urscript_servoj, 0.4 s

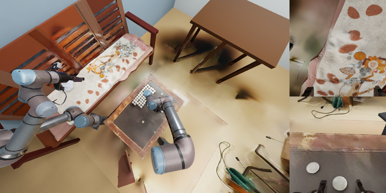R joints 120 -64 96 -85 -117 -31, 394 -238 30, -23 -66 -72, -94 33 0, 45. L joints 72 -127 113 -102 -81 -16, 370 539 352, 48 1 -87, -1 100 1, 88. Camera 250 -94 989, 23 9 -97, 34 -94 0
servoj([2.0873, -1.1235, 1.6677, -1.4766, -2.0455, -0.5473]) # right
rq_move(124) # right
servoj([1.2580, -2.2171, 1.9644, -1.7874, -1.4075, -0.2749]) # left
rq_move(0) # left

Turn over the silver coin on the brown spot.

servoj([1.9596, -1.3101, 1.8891, -1.8372, -1.9034, -0.7887]) # right
